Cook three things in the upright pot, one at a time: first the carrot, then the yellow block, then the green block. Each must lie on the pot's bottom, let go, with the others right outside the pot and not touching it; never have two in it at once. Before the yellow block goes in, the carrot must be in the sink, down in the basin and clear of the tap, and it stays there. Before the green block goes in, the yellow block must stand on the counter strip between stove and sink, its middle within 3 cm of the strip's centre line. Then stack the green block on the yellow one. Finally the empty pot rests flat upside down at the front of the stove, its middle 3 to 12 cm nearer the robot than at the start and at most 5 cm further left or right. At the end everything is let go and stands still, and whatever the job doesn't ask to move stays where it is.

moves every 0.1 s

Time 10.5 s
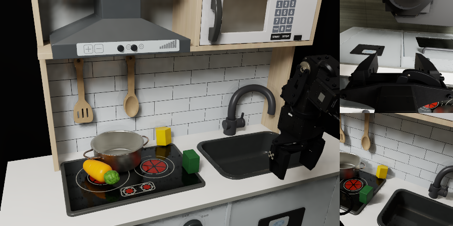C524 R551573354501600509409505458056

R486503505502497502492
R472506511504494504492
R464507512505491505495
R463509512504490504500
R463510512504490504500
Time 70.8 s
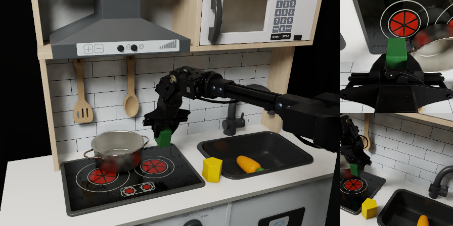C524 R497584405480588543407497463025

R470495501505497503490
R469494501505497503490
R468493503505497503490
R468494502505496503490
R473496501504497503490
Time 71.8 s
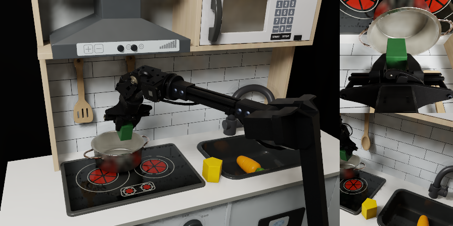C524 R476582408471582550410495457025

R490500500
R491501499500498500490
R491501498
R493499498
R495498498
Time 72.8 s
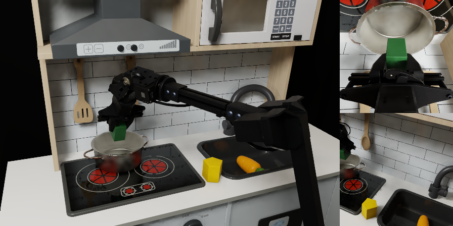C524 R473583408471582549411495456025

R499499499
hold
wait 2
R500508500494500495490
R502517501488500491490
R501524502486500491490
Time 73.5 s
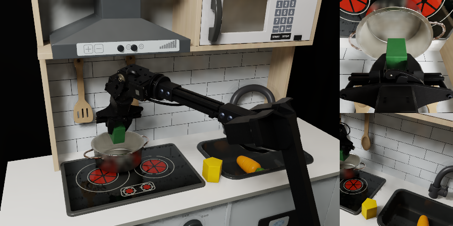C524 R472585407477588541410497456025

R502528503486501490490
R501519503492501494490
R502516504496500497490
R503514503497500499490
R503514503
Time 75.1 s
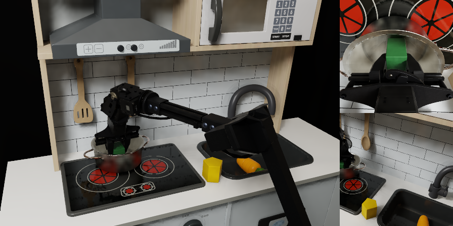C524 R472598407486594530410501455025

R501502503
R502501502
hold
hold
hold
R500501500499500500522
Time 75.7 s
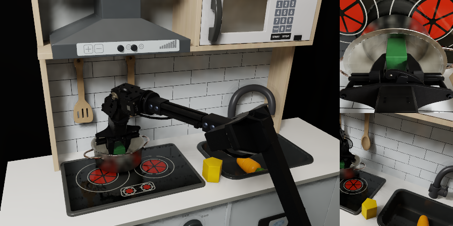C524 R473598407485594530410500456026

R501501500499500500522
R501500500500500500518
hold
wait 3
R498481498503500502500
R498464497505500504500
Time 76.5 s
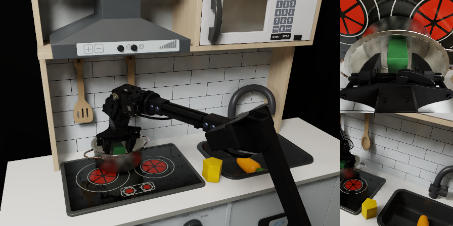C524 R473599407486594530410500456046

R500461493507499505500
R501462490509499506500
R501472492507499505500
R499487494503499502500
R499497496
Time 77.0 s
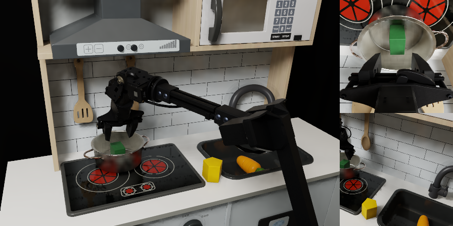C524 R474587406480591537410498456046

R499498497
R499497497
R499497497
R499497497
R500498498
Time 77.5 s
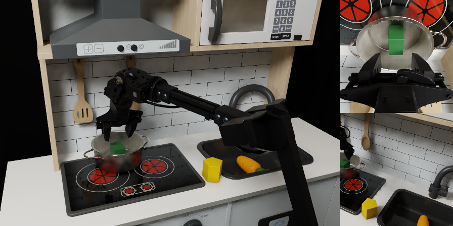C524 R473587406480590538411498455046

hold
hold
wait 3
R500512502497502498500
R501522504495503497500
R501525505494503496500
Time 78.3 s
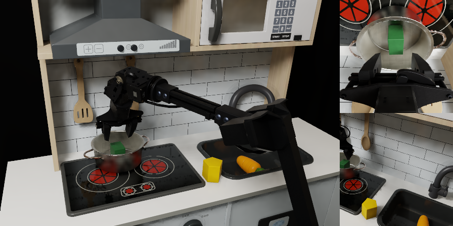C524 R473588406480591537410498457046

R501519504496502497500
R500520503496501497500
R500517502
R500516503
R501514502
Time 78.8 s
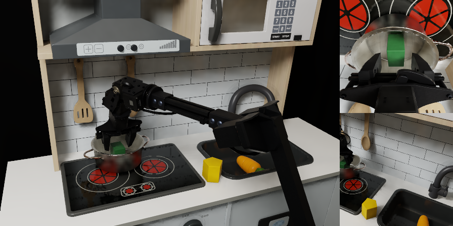C524 R473594406484593534410500457046

R501514503
R501513503
R501512503498502499500
R501511503
R501511503
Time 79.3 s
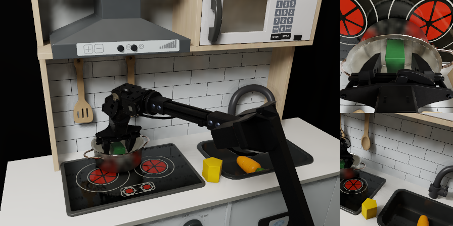C524 R473597406484593533409500458046

R501508503
R501506503
R501506503
R501506503
R501506503
R501505502
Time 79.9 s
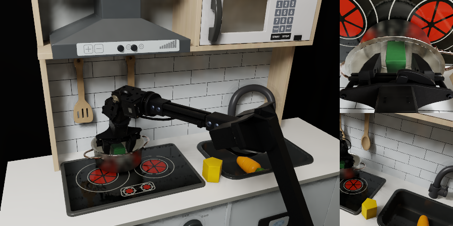C524 R473599406485593533409500458046

R501502502
R500501500
R500500500500500501460
R500501500500500500460
R499500500500500500468
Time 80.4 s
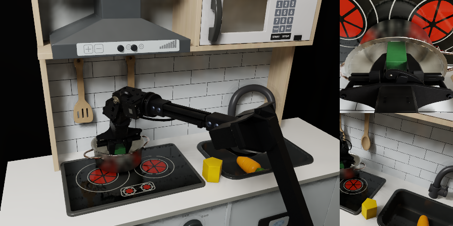C524 R473599407485593533409500459025

R500500500500500500476
R500500500500500500476
R500500500500500500476
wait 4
R500486500505499504490
R499471501511499508490
R499461500515499511490
R500454499517499512490
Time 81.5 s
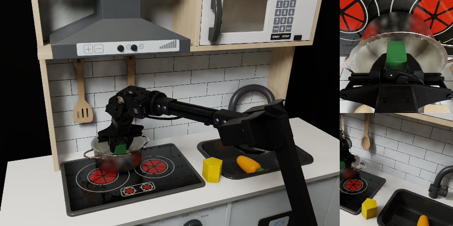C524 R473594408478587544409497459025

R502447498518498513490
R503448497517498513490
R517468492509498506490
R529485488501497500490
R535493488497497498490
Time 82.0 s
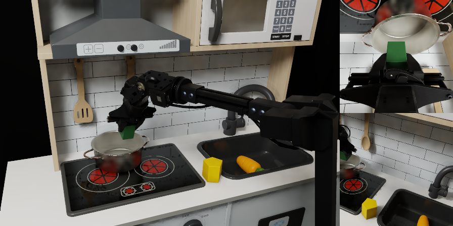C524 R480581405468578553411494455025

R525492494
R527493495499500499490
R532497491497498497490
R538498490495498496490
R528495494497499498490
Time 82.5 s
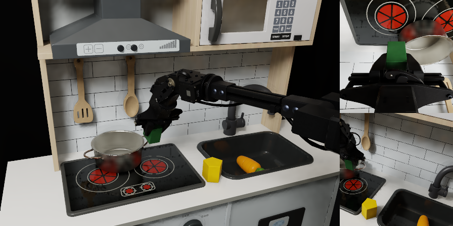C524 R494582402470583548412495453025

R528496493497500498490
R533500491496498496490
R539500490496498496490
R528497493498500498490
R528497493497500497490
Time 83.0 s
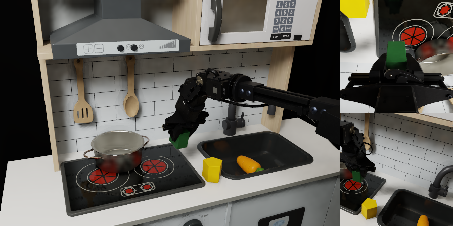C524 R508583399474588541413497451025

R529499491496498496490
R530500492496499497490
R525499493497499498490
R518498495
R514498495499500498490
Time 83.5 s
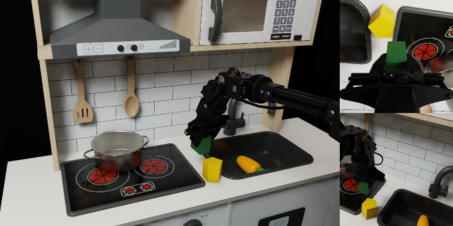C524 R520585396478591534413498450025

R513498495
R511498495499499499490
R510498496
R509498497499499499490
R509498496
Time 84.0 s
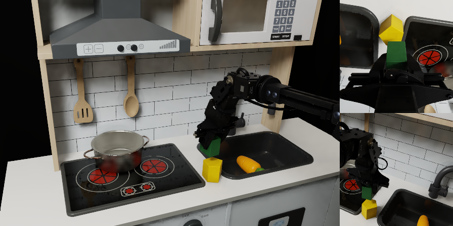C524 R524585395480593532414499450025

R508498496499499499490
R507497496
R504497497
R502497497
R501497497
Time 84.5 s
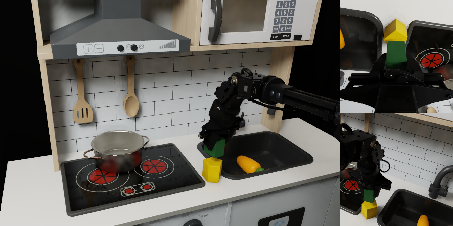C524 R526586395481593531414499450025

R501497498
R501497498
R501497498
hold
hold
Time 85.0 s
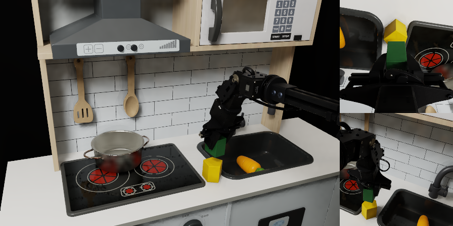C524 R526585394480593531414499449025

hold
hold
R499506501
R498511501
R498512501
R498510502500499500490
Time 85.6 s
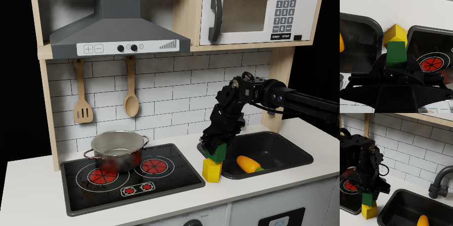C524 R527588393481593530414499449025

R497508502
R497508502
R497509502
R498509501
R498506501
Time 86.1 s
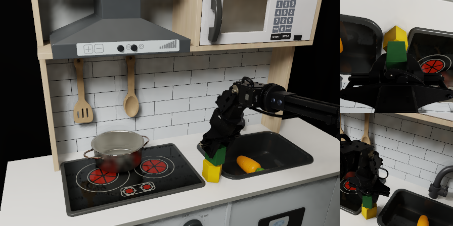C524 R527590394481593531414499449025

R498504502
R497503502
R498502502
R498502502
R498502501500500500522
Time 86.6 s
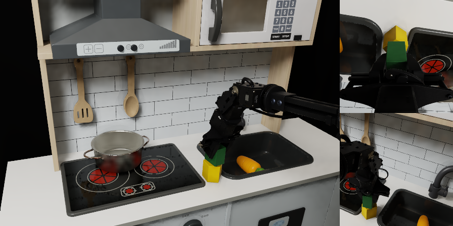C524 R527590394480593531414499449026

R499502501500500500522
R499502501500500500518
hold
hold
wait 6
R500485499494503501500
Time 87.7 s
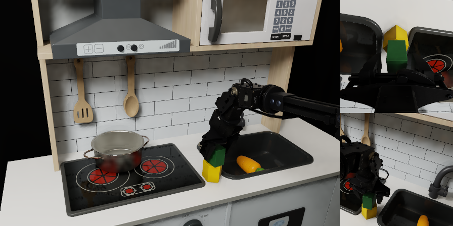C524 R527590394481594530414498449045

R500472499489507503500
R499462501487509505500
R501459502486511505500
R497472505487511507511
R493485508489510510511
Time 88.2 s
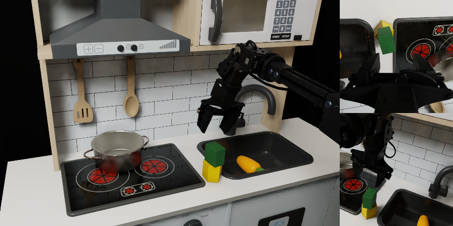C524 R524575393473595512409479464052

R490498510489510512506
R488503511490510513500
R488505511490510513500
R488505512490510513500
R488504512489509513500
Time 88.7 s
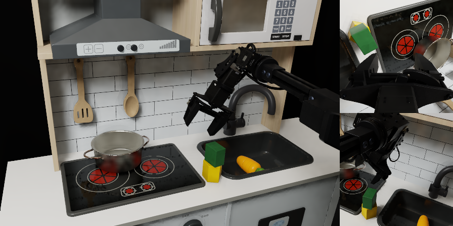C524 R517577397452588499414452485055

R487504513488509513500
R488505513487508512500
R488505512486507511500
R489505511485507508500
R490504510483506506500
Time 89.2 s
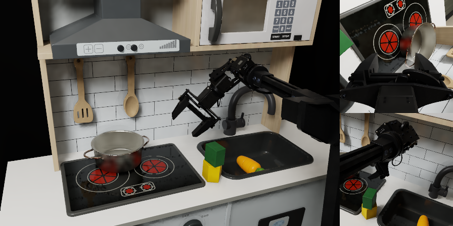C524 R509579403435575488424435510055

R491504508482505504500
R491505508482506502500
R492504507482505501500
R493503507481504500500
R493503506481504499500
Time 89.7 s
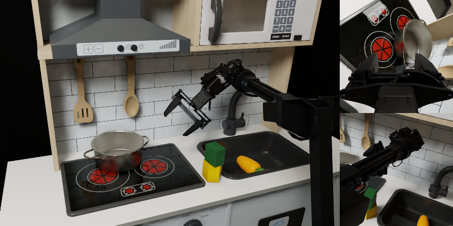C524 R505580407430566473429441539055

R492503505481503499500
R492504505481503499500
R492504506482504499500
R492504506482505499500
R491503506482505500500
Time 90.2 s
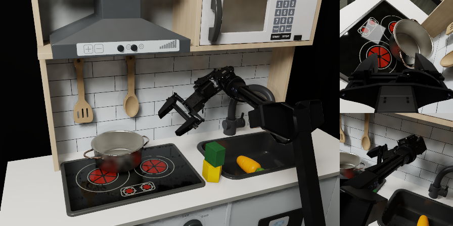C524 R501581411427555460434459563055

R491503506482505501500
R491504506483505502500
R490504507483506503500
R489504507483507503500
R488504507484507504500
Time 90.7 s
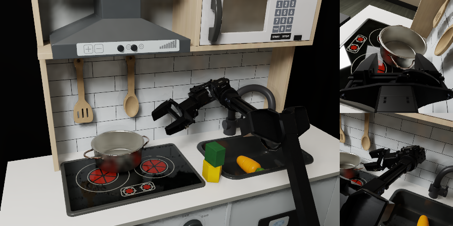C524 R496583414419537454445479581055

R487504508484508504500
R489509507485509504500
R491513505487507504500
R494509502491505503500
R497511500494503501500
